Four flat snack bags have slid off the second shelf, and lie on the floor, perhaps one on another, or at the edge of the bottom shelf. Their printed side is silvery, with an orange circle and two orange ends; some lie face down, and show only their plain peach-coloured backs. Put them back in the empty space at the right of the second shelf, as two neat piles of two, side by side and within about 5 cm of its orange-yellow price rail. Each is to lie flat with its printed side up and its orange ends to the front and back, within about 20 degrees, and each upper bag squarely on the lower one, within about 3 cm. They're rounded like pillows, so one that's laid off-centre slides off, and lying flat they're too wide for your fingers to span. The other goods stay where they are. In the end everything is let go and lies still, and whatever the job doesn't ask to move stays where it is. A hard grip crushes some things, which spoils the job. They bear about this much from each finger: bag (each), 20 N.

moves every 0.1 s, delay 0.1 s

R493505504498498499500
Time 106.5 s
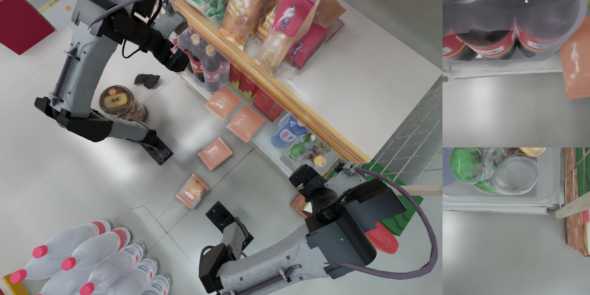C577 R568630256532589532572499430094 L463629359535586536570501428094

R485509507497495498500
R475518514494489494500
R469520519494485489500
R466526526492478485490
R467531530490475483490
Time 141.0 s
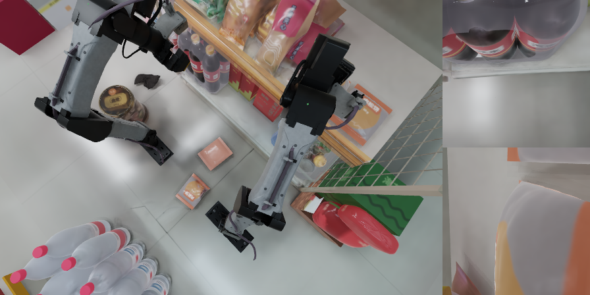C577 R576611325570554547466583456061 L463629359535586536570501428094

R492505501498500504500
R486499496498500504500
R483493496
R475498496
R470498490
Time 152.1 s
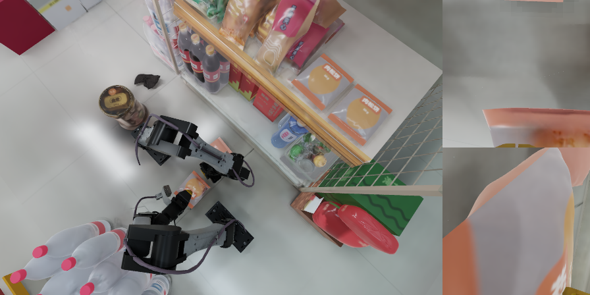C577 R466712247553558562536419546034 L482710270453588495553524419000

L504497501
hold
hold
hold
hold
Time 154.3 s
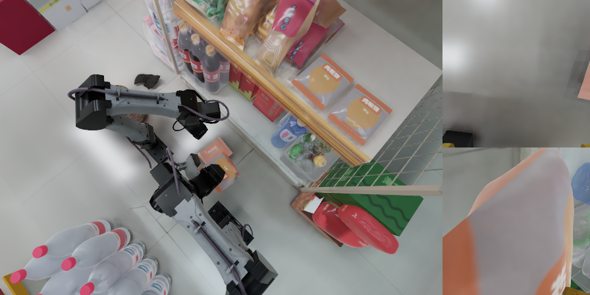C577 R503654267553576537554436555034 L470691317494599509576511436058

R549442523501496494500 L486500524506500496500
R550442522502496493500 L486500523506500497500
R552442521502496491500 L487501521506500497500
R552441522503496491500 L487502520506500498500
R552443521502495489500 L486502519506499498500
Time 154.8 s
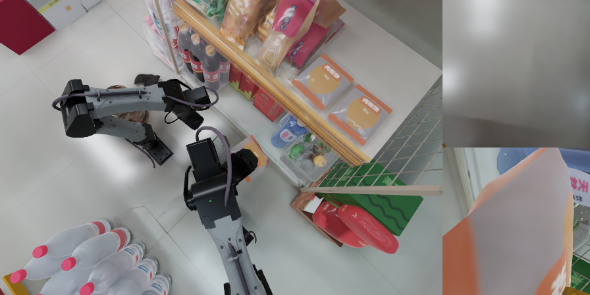C577 R525629275557571541555430545034 L466687327503598517580508440062

R552445522501495489500 L487502519506499498500
R553451525498494488500 L487502519506499498500
R555455528497493488500 L487502519506499498500
R558462531496490489500 L487502519506499498500
R561466534496488490500 L487502519506499498500
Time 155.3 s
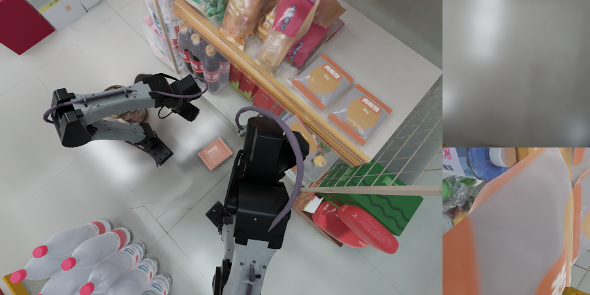C577 R550605281567558546547419535034 L463684336511596527584506445062

R564476538495486491500 L486502520507499498500
R567484542495484491500 L486501520507499498500
R565495542496482493500 L486501519507499498500
R562502540496481494500 L487502519507499498500
R551508536497482496500 L487503517506499498500
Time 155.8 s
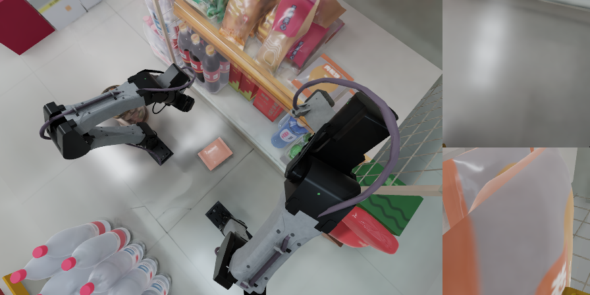C577 R579597292570551550535415539034 L459679346517590540587505451062

R543510533499483497500 L488503516505499498500
R529511528500486498500 L490504512504500499500
R520510523500489499500 L493506509503501499500
R511506518500492499500 L497510503
R509505515501494499500 L499512498498503501500
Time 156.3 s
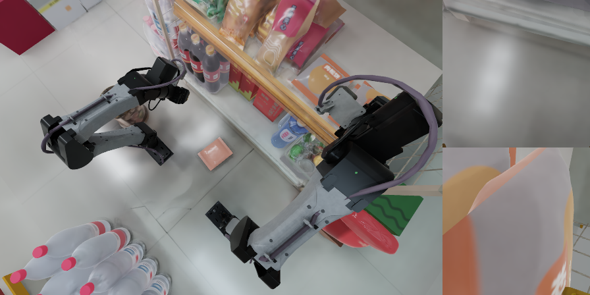C577 R589601298564551557529415544034 L454676353519585550589507455062

R509502512501495499500 L500513496497503501500
R508503510501496499500 L500513496497502501500
R508504509500497500500 L501512495497502500500
R508505509 L502512495497502500500
R507504508 L501510496497502500500
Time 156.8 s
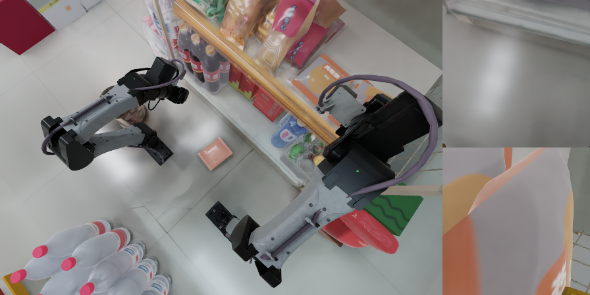C577 R590601300563551559528415544034 L454678353519585549589507454062

R504502506 L501506498
R502498503 L501503499
R500496500 L500502499
R500497499 L500502500
hold
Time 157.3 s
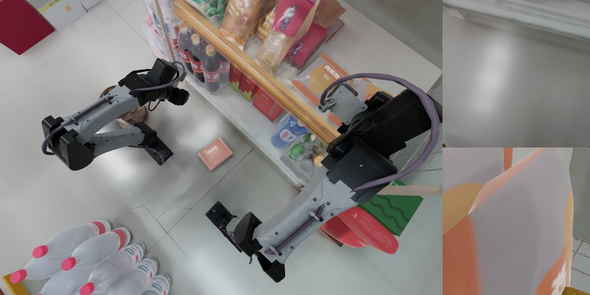C577 R592602301562551560527415544034 L454679352520586547588506453062

hold
hold
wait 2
R503505499
R505510498
R507520497500500500500
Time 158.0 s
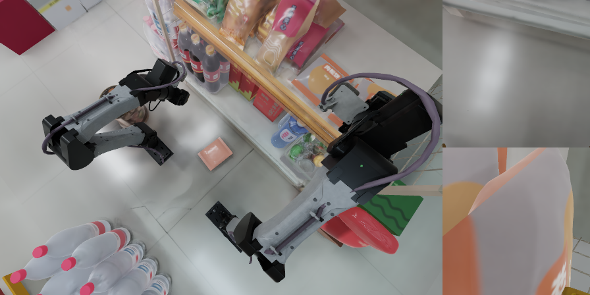C577 R594603302563549560526413543034 L454679352520586547588506453062

R504525495
R500517493
R497508493
R495503494
R495504496
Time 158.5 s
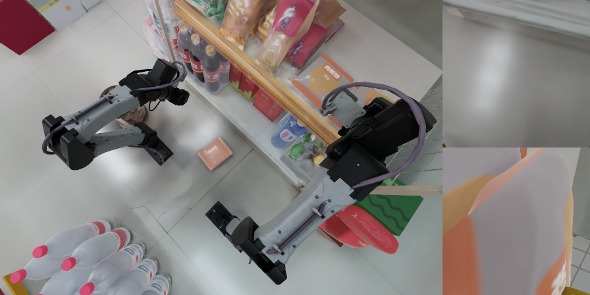C577 R596608301563549560526413543034 L454679352520586547588506453062

R495504496
R495503496
R495503496
R495503496
R495503497
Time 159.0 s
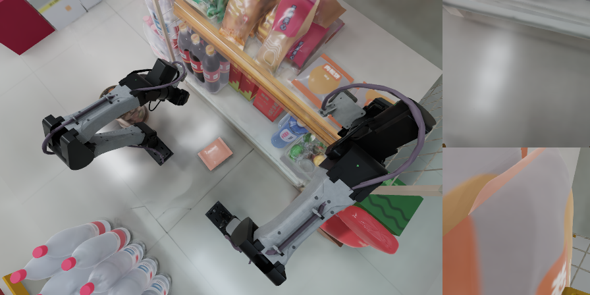C577 R596608301563549560526413543034 L454679352520586547588506453062

R497503498
R499503499
R499503500
R499503500
R500503500
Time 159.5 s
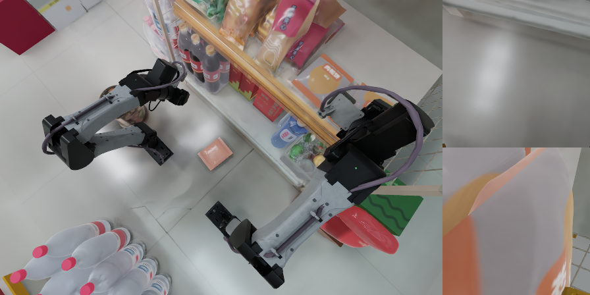C577 R595608300563549560526413543034 L454679352520586547588506453062

R500503501
R500503501
R500503501
R500502501
R500502501
R500502500
R500502500
R500502501
R500502501
R500502500
R500502500
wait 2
R501498502500500501514
R502494503500500501512
R503492504501500500513
R506488507503500499507
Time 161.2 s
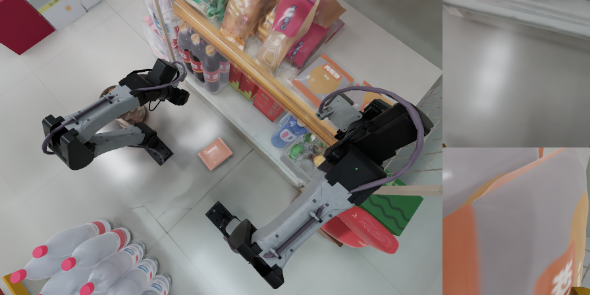C577 R594608300562551559527415545051 L454679352520586547588506453062

R503491504
R500492502
R494493496
R488493490
R479490482
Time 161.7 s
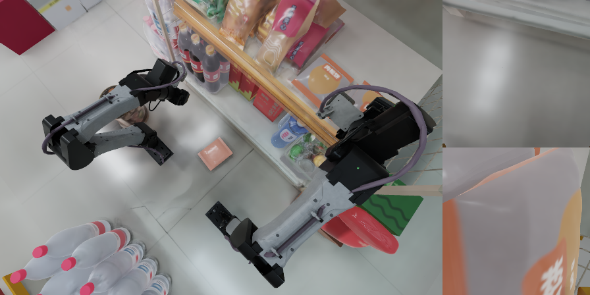C577 R592610298561553559529416546053 L454679352520586547588506453062

R473482476504500498500
R469476472504500497500
R468475471504500498500
R469475472503501498500
R470476473503501499500
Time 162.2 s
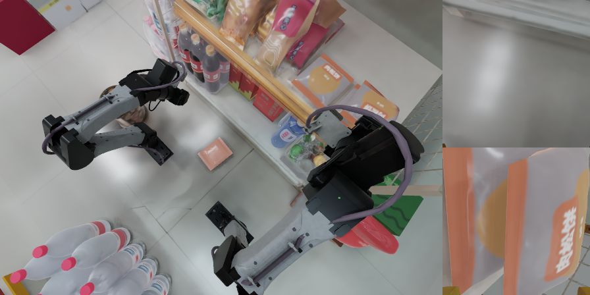C577 R580603285562552559528415545053 L454679352520586547588506453062

R477479479503501499500
R483481486503501498500
R491484494503501498500
R496486498504501498500
R498485500504501497500
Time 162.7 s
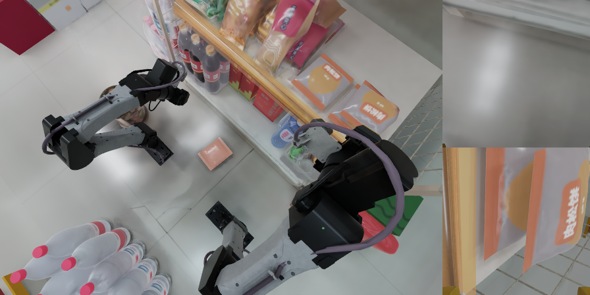C577 R575602280561553559529416546053 L454679352520586547588506453062

R498485500504501497500
R498485500504501497500
R498485500504501497500
R499486499504501497500
R500489499503501498500
R500493500
R500497501
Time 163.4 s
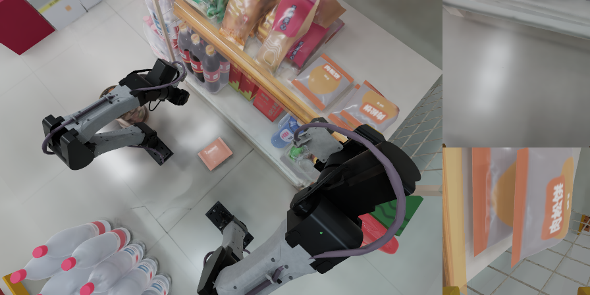C577 R574598280562550560527414543053 L454679352520586547588506453062

hold
R501502501
R501502501
R501502501
R501502501
R501502501
R501502501
R501502501
R501502501
R501502501
R501502501
R501502501
R501502501
R501502501
R501502500
R495511503498499503500 L502502496501502502500
R489520505497499506500 L504504491501505504500
R478539509495499512500 L508508483502509507500
R471552509493499517500 L510511478504513511500
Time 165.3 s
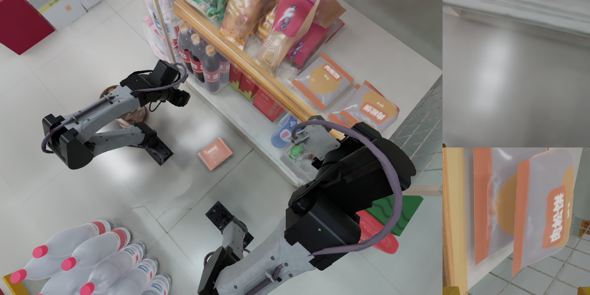C577 R570606284557557560532418547053 L457681349521587546583509445062

R462563509491500520495 L511514472507517514500
R458566510492501522495 L510515469509519516500
R456569511491503523494 L509515468511520516500
R457571511491504523494 L509514469513520516500
R457573512490505522494 L508515469514521515500
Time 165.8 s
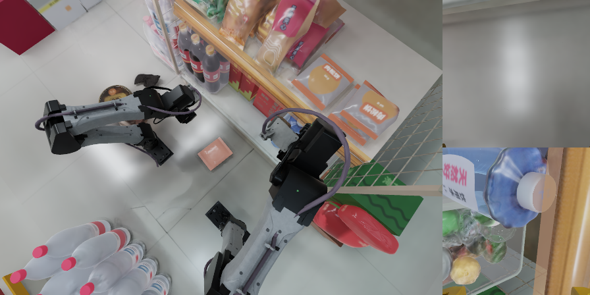C577 R554631290537577552550436559044 L465687335521587546559526424062

R457576514489506522494 L507514470515522514500
R458577518489506522494 L507514470516522511500
R459579518488506522494 L509513470516523510500
R458578517487506522494 L510513469516523508500
R455578517487505522494 L511512468516524506500
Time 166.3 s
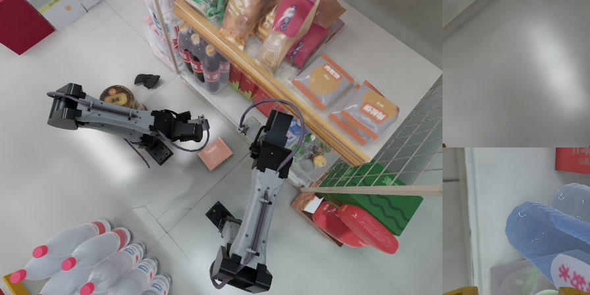C577 R536665298516593534566464566032 L470696317525583550516548414062

R453577517487504522494 L510512465517526505500
R452577515487504522494 L510512463518527504500
R452574514487504523494 L511511459521531503500
R452572512488504524494 L511509456522533502500
R455563511489504523494 L510506455523533500500
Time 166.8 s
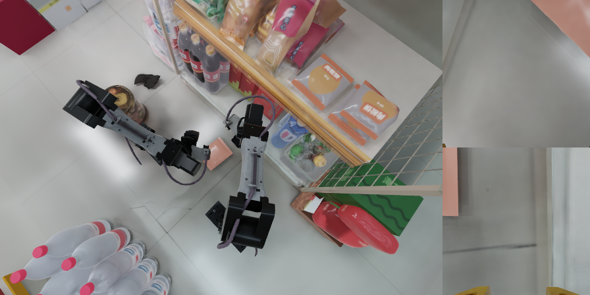C577 R521693307495598520573489567022 L474703300539576552477563426062

R458556508490504521494 L512503455523533498500
R465544507493503518494 L514501458519528496500
R472535508495503515494 L514501462516524495500
R480525506497502511494 L512501474511517495500
R486518505499501508495 L510502482508511495500
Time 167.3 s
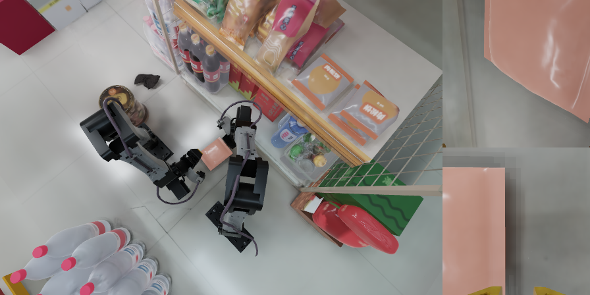C577 R510714310478597510576511564010 L476709285556566550452575455062

R490508504500500506495 L508498489505506495500
R492503501500500505495 L507496492504504496500
R494501500500500504495 L508493492502503496500
R494501500500500503500 L507493492501503496500
R495501499499499503500 L507493492501503496500
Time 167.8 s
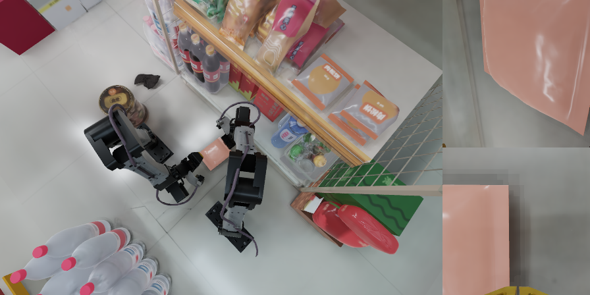C577 R509715311475596512576512563000 L476710285558564550451577459062

R495501498499499503500 L507493493501502496500
R495501499499499503507 L506494494501502496500
R497501499 L504496495
R498500499 L501498499
hold
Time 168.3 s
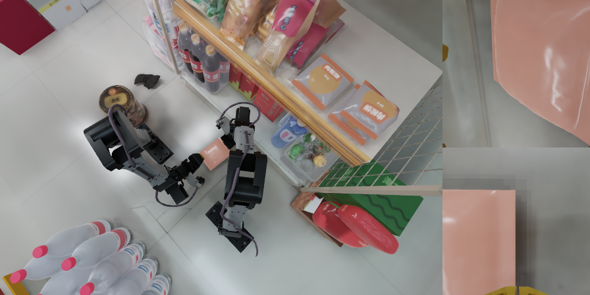C577 R508716310473596511576515563000 L478708283561561550453579460062

hold
hold
hold
hold
hold
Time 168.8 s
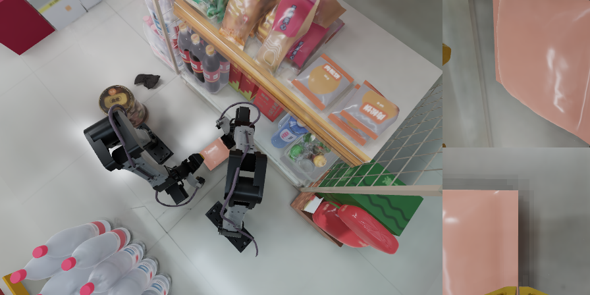C577 R508715310473596510576515563000 L478708283562561550453579461062

hold
R500505500 L501508500
R499511499 L502515501
R498519498500501499500 L502525505
R496525496 L501531510503500502500
R495528490 L498534515504501503500
R496529487496502500500 L496533520506500504500
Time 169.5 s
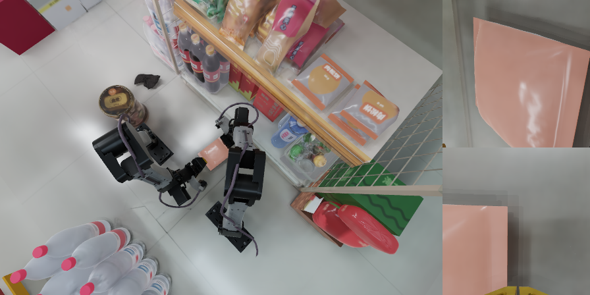C577 R506721312473595513575513565000 L481718279565561545456579457062

R498524488497502500500 L497526521506500505500
R499519490497502499500 L499520520505499504500
R499519490498502499500 L503511522505499504500
R499522491498502499500 L505506525505499504500
R500519489497502499500 L511502529505500504500
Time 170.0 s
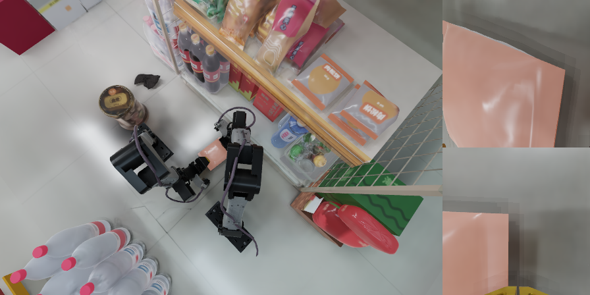C577 R505728312473595513575513565000 L485724284565561546457579456062

R500513488496502499500 L514501532506501505500
R501507491497502499500 L515502533507501506500
R501506492498502499500 L515503532507502508500
R501506492498502499500 L511506527506503508500
R501506492498502499500 L505509523506504509500
